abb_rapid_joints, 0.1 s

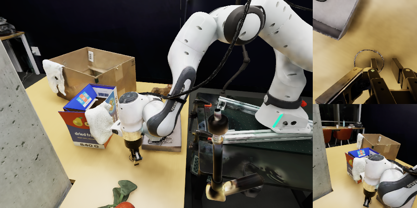R joints 16 59 8 -92 -14 149 -2, 605 270 12, 0 0 -100, -56 83 0, 29. Camera 404 752 683, 17 -80 -57, -98 -21 0
MoveAbsJ [16.4,58.5,7.7,-91.9,-13.9,149.5,-1.7], vmax, fine, tool0;
g_MoveTo 29.0;

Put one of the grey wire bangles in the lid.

MoveAbsJ [16.1,58.4,7.8,-92.4,-14.0,149.8,-1.8], vmax, fine, tool0;
g_MoveTo 0.0;
